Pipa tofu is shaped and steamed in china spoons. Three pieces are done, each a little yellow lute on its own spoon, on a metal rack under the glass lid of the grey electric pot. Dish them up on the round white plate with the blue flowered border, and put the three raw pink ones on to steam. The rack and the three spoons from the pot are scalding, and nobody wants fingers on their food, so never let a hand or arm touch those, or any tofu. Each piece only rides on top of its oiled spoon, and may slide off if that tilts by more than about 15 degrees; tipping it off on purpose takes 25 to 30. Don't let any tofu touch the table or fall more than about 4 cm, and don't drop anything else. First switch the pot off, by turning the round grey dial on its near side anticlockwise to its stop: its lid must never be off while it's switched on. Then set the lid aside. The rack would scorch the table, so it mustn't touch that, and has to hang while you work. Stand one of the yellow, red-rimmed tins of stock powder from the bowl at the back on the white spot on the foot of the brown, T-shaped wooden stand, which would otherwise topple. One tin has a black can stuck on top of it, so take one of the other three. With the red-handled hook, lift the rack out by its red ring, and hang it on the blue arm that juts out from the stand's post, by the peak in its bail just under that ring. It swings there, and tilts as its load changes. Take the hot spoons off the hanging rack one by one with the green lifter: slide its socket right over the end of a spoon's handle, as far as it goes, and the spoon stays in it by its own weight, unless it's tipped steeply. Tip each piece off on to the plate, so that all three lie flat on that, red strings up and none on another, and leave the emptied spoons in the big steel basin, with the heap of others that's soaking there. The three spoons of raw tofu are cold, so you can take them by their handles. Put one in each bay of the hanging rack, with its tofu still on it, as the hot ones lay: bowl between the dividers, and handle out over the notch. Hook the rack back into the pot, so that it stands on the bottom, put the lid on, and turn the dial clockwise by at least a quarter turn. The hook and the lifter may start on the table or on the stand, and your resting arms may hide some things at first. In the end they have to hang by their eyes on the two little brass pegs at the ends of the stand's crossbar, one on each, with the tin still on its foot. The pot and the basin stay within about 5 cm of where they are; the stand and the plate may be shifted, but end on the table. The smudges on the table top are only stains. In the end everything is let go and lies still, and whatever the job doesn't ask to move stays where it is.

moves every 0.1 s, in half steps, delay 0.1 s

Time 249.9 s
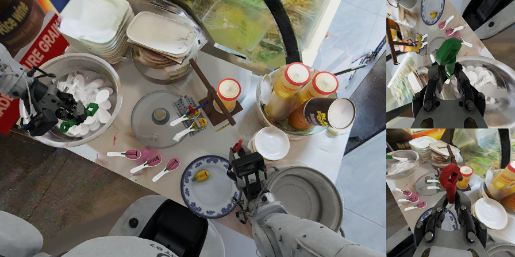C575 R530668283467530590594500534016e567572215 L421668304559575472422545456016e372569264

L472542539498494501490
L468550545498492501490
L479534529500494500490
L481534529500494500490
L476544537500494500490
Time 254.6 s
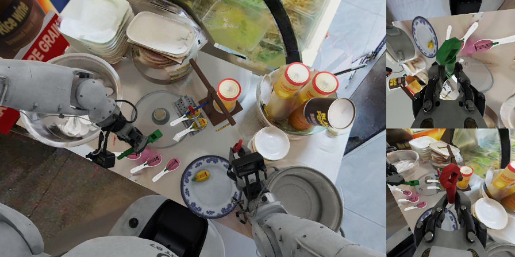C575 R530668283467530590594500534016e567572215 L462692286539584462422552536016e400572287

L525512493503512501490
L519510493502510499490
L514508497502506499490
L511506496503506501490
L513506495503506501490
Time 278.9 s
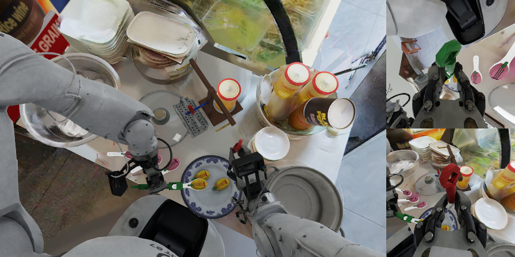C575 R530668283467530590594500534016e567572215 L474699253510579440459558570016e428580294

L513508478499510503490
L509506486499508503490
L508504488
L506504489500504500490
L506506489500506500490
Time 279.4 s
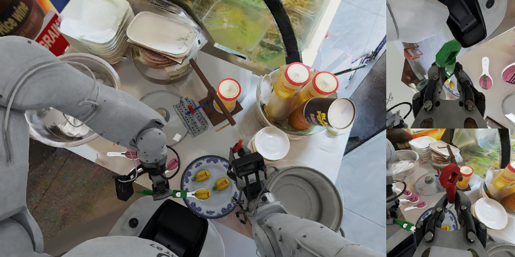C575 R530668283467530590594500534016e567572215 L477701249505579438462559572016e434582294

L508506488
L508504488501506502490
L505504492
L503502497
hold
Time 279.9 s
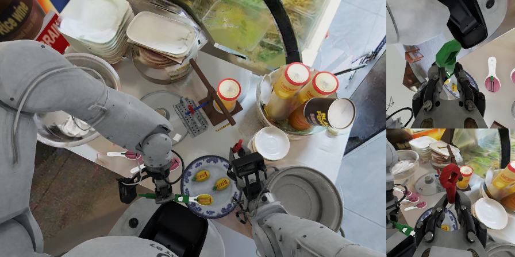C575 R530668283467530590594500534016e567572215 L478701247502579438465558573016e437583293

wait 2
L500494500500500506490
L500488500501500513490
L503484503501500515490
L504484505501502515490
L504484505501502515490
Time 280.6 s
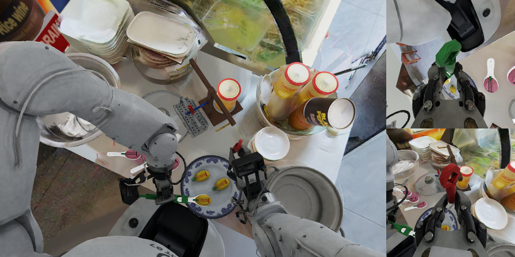C575 R530668283467530590594500534016e567572215 L478699246494578438459554573016e441582292

L504484505501500515490
L504484505501500513490
L506486504500502511490
L505486502502502510490
L505486502502500512490
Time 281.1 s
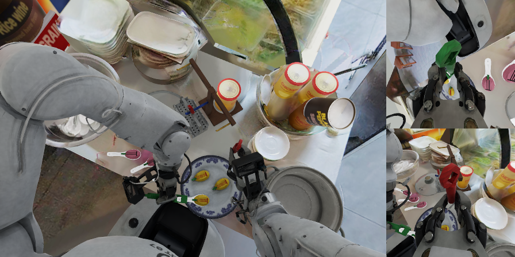C575 R530668283467530590594500534016e567572215 L479695246484577438453549573016e445580290

L505486502502500512490
L508488503502500510490
L503488503501500508490
L500490504501500508490
L491494504
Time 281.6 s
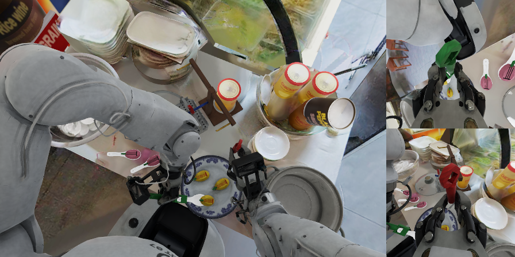C575 R530668283467530590594500534016e567572215 L479692246477575438448544573016e448579289

L482498503
L473500502
L473500502
L473498502
L475496501
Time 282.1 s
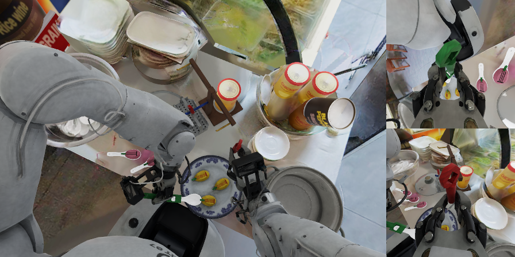C575 R530668283467530590594500534016e567572215 L474692247476575439448543574016e446578289

L482496503
L477488502500500494490
L471480503499500492490
L479486502
L494496500
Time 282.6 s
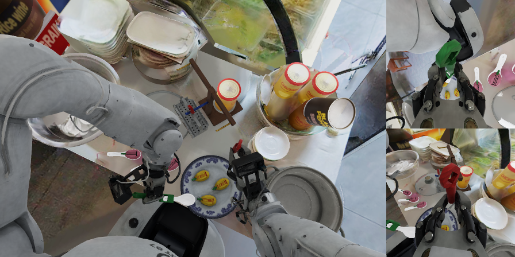C575 R530668283467530590594500534016e567572215 L468689247478576438449545573016e440574289

hold
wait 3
L492494512502492499490
L484490519502484499490
L475484531500474500490
L469480537500468500490
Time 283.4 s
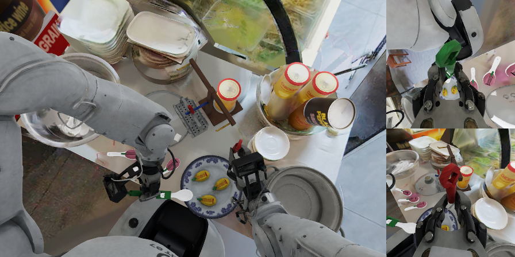C575 R530668283467530590594500534016e567572215 L465687250485576437442545568016e432572289

L465478543500462500490
L463476544500460500490
L462476547500460500490
L464476546500460500490
L464476546502460499490
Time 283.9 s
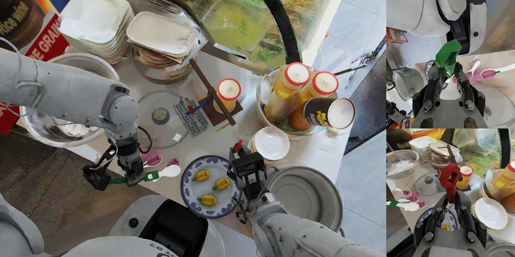C575 R530668283467530590594500534016e567572215 L457682260506576435424545547016e414567287

L464474546502462499490
L462472547500462500490
L463474549500460500490
L463474549503458501490
L460474547503460501490
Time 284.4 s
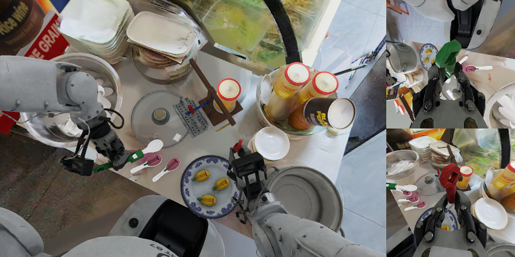C575 R530668283467530590594500534016e567572215 L447675273530577443412545514016e393563278

L460472546500462500490
L458472546500460500490
L451472545502460499490
L446472542502462499490
L465482526502476499490
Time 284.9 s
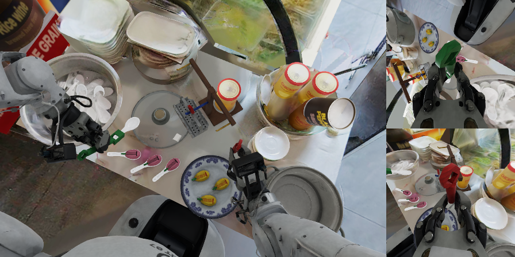C575 R530668283467530590594500534016e567572215 L437669283546576455412545486016e384560268

L461488528503480501490
L449486535501474502490
L445488536501474502490
L445502536501478502490
L442512538500478500490
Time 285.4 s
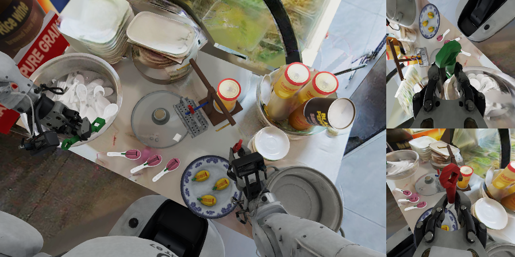C575 R530668283467530590594500534016e567572215 L424666291555577467417545467016e381557262

L439516541500476500490
L459512527500484500490
L461516526502486499490
L452524531500484500490e496518517
L441530536499480503490e495524519
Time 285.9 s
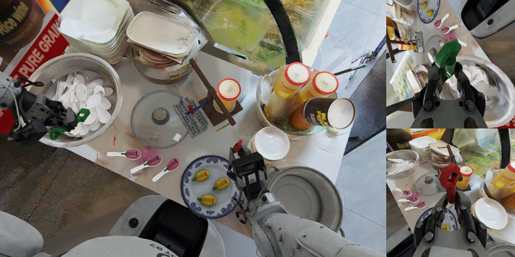C575 R530668283467530590594500534016e567572215 L413670300560576477424546454016e377561263

L457522523499486503490
L459522522500486500490
L451528529500482500490
L442534533500480500490
L461524521500488500490
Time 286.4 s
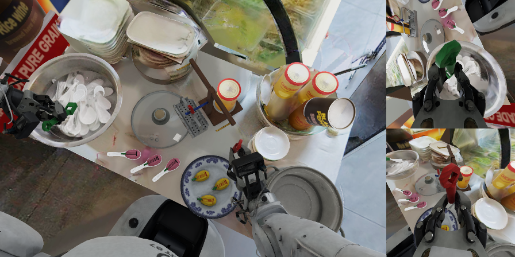C575 R530668283467530590594500534016e567572215 L401677307563577487432546443016e374568266

L460524524500486500490
L452528531500482500490
L451530528498482501490e491534514
L463534516501488502490e494530513
L473540508501492504490
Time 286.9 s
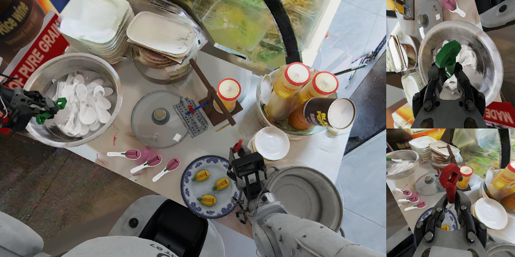C575 R530668283467530590594500534016e567572215 L391683313564576495439547436016e371576267

L489538498503496501490
L497534493
L500532489502500499490
L502532489503500501490
L505516479
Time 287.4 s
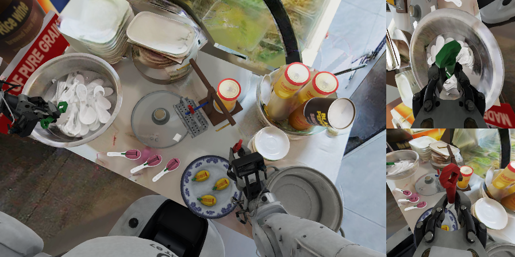C575 R530668283467530590594500534016e567572215 L389693312563577499440548436016e369580268

L508500465
L506494461
L506494461
L507482463
L508470465503500501490e532452505
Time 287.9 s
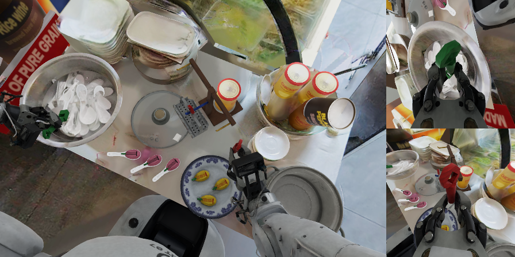C575 R530668283467530590594500534016e567572215 L391691303563577498440548436016e372575268

L506462472505500502490e536448503
L501462470503500503490
L501476485
L499490496
hold
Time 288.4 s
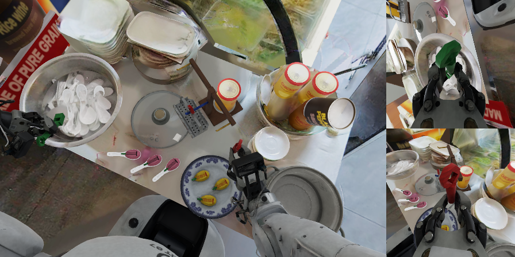C575 R530668283467530590594500534016e567572215 L392685299563578501440549437016e377566267

hold
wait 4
L521496509495498498490
L541490518492496497490
L558484527492496495490
L562484528490496495490
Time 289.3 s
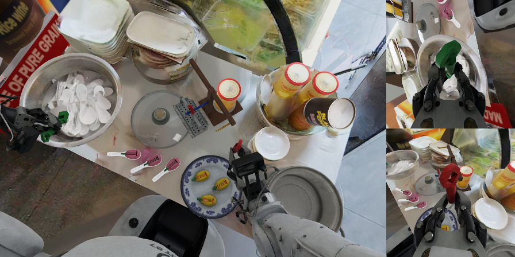C575 R530668283467530590594500534016e567572215 L399682302564577500443548433016e378566268

L557486525490496495490
L559486525490496495490
L562484528488496496490e519498516
L563482529490496495490e522498517
L561486526488496496490
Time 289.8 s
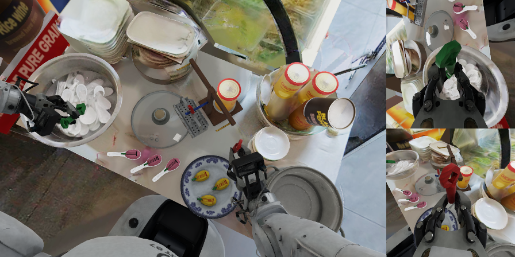C575 R530668283467530590594500534016e567572215 L415678309568573495448543426016e381565270

L562486528488494496490
L563486529490496495490
L562488528490496495490
L563490529490494495490
L562490528490494495490
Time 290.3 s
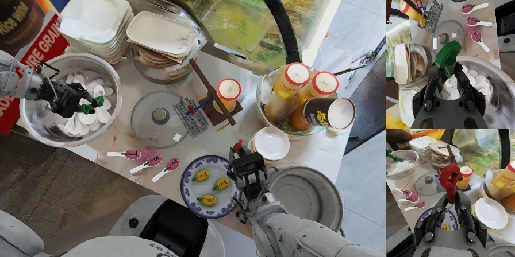C575 R530668283467530590594500534016e567572215 L431674317571570492454537419016e383567274

L564494527487494494490
L566498526487494494490
L563500525489494494490
L563508525487494494490
L563516525485494495490
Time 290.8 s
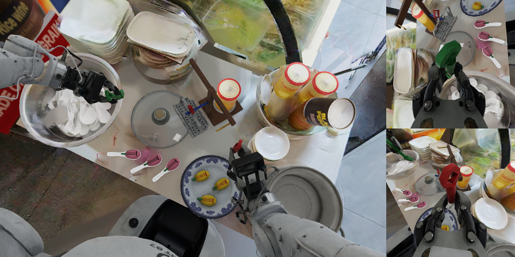C575 R530668283467530590594500534016e567572215 L446673323575565489461531413016e387572279

L562520523486494497490
L561526524486494497490
L559530525484494498490
L556532523484494498490
L558532523483494496490
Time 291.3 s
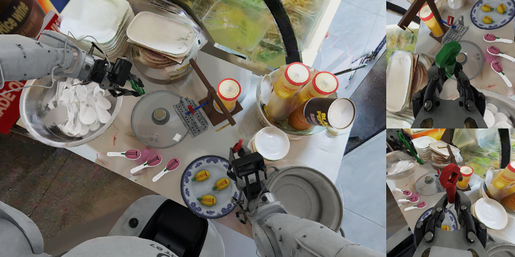C575 R530668283467530590594500534016e567572215 L462677330579560486468521408016e397580289

L558534523481494496490
L556534523482494498490
L551530521487494499490
L541526518489496498490e529546514
L534522515489498498490e523542510
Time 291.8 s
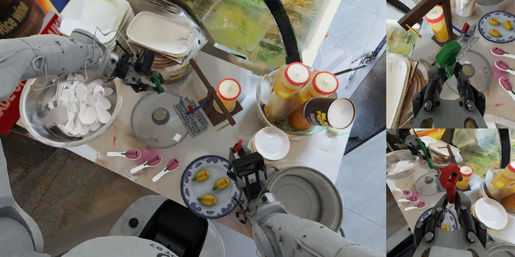C575 R530668283467530590594500534016e567572215 L478684337582555482474508404016e410591295

L527518513491496499490
L523516508494498500490
L516514507496498500490
L513510506
L510508505496498500490
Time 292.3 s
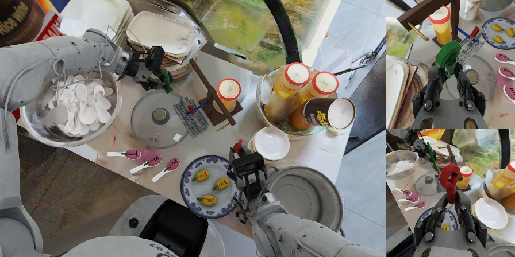C575 R530668283467530590594500534016e567572215 L483687339583553482476503403016e414598297

L512508504
L512508504496498500490
L512508504
L508506503
L503504501
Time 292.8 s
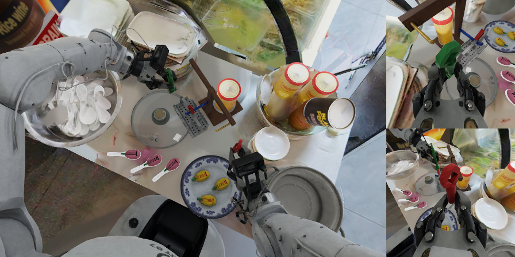C575 R530668283467530590594500534016e567572215 L486688341583552481478501403016e417601297

hold
hold
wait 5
L514502508498500501490
L527504515
L532506518
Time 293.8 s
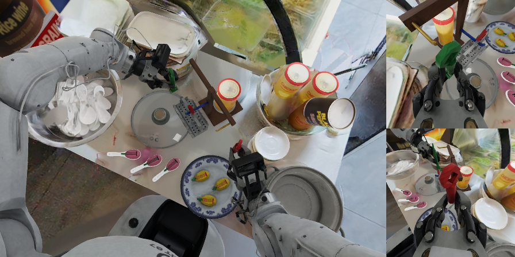C575 R530668283467530590594500534016e567572215 L489688342583552481478499402016e419603297

L525508516
L515508511
L512506508
L512506508
L514504508
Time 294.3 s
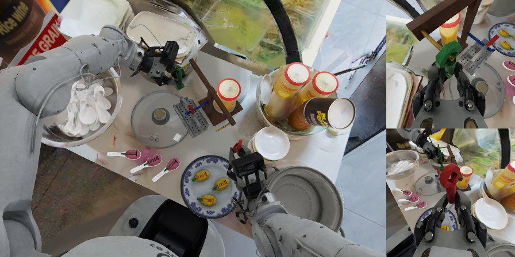C575 R530668283467530590594500534016e567572215 L493690345583552481478500403016e424608297

L508504505
L508506505
L508510505
L506510504
L501506502
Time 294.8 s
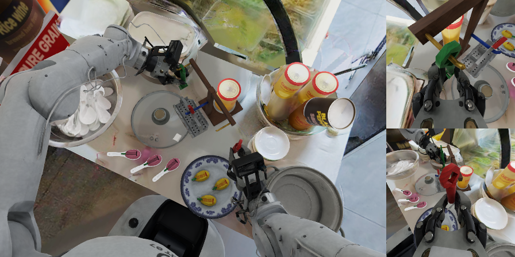C575 R530668283467530590594500534016e567572215 L496691347583552481478500403016e427612297

hold
hold
hold
L500502500498500501522
L500502500498500501522
L500500500500500500518
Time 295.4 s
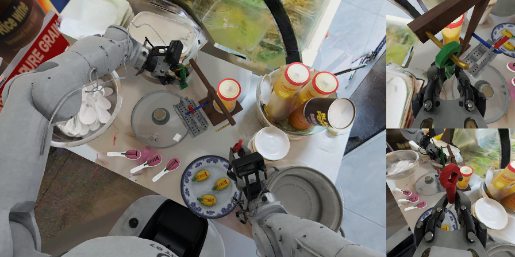C575 R530668283467530590594500534016e567572215 L496692347583552480478499403034e427613297

hold
hold
L499498503
L499498503
hold
